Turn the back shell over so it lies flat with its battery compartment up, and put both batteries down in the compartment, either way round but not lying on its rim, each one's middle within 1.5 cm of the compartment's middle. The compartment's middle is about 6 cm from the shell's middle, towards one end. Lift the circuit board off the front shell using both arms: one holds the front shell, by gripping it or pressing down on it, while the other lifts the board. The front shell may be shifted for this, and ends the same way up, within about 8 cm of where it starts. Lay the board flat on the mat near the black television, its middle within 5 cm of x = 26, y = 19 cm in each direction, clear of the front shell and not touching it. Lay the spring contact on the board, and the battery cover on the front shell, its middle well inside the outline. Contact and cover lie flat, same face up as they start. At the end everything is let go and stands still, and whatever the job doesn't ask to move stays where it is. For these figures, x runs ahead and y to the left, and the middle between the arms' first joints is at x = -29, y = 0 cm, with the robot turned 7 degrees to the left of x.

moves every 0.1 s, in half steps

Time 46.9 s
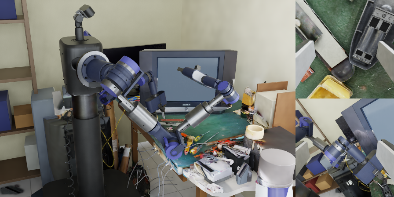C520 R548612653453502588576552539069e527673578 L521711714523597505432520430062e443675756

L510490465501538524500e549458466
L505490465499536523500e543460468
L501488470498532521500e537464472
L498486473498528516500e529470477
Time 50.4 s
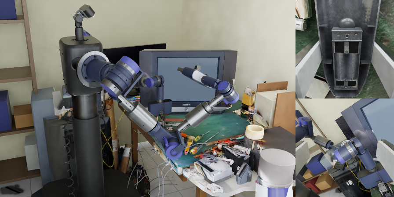C520 R548612653453502588576552539069e527673578 L519719706500600500409500459046e457663761

L500478500
L500474500e519482516
L500472500e522478520
L503472503
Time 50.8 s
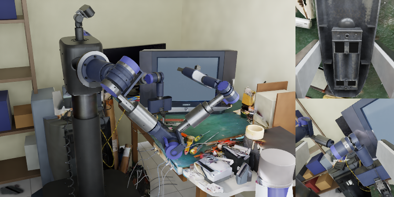C520 R548612653453502588576552539069e527673578 L519714705500600499409500459046e460661763

L502472501
L500472500
L500476500e517480516
L500488500e514484514
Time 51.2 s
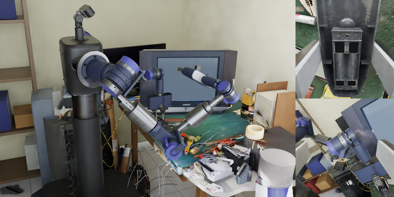C520 R548612653453502588576552539069e527673578 L518708705500600499409499459046e463658764

L503496503
hold
hold
L500498483494500500500e496504498
L498490436476500496500e485516494
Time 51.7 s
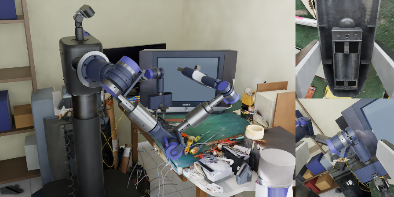C520 R548612653453502588576552539069e527673578 L520707702501600495409499459046e462658764

L494472383451498493500e471532491
L493442344432494492500e459546485
L496400330418488490500e448552479
L506354343407482490500e436556476
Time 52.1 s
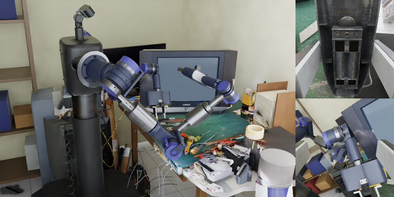C520 R548612653453502588576552539069e527673578 L520689668511582444411483458046e453667761

L519314378402474490500e431556474
L534288432402468490500e427554472
L543286494409466491500e427548472
L545304542419466493500e433538473
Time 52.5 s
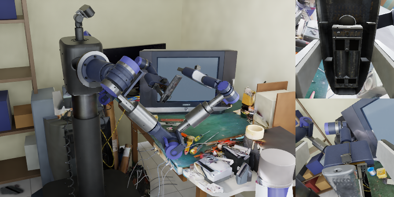C520 R548612653453502588576552539069e527673578 L528643658534525409418460458046e439678755

L540338570433470494500e443530477
L530384575451476497500e456520482
L517436552472484499500e472512489
L507480520489494500500e489504495
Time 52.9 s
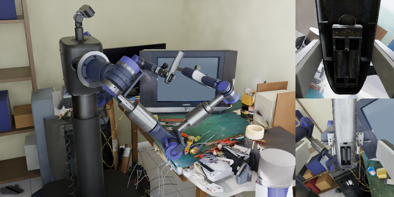C520 R548612653453502588576552539069e527674579 L533622670548496412424449461046e430682752

hold
hold
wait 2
R483498547e487504527
R446494631e467508575
